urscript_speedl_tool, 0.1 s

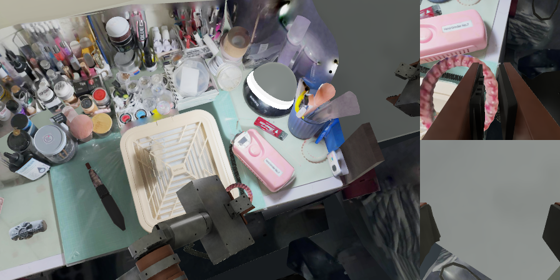R 421 916 398, -12 95 28, 52 -18 84, 72. L 68 907 133, 57 76 31, 47 0 -88, 10. Camera 1021, 0 96 29, 100 0 0

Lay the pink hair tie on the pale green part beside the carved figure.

speedl(in_tool([0.000, 0.000, 0.000, 0.00, 0.00, 0.00]), a=5) # right
rq_move(1) # right
speedl(in_tool([-0.133, -0.206, -0.103, 0.70, -0.05, -0.82]), a=5) # left
rq_move(255) # left
